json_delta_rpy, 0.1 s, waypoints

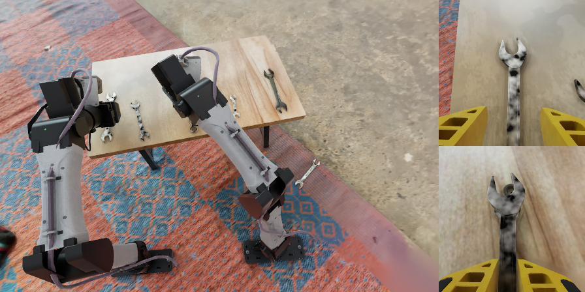R 423 0 340, 74 -1 -68, -5 -100 -4, 13. L 400 258 322, 73 1 -68, 1 -100 0, 40. Camera -39 -49 876, 46 -2 -89, -9 -100 -2

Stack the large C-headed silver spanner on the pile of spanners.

{"right": {"grip": 0.00}, "left": {"position": {"x": -1.7, "y": 1.2, "z": -15.2}, "rotation": {"roll": 0.1, "pitch": 1.2, "yaw": 0.3}}}
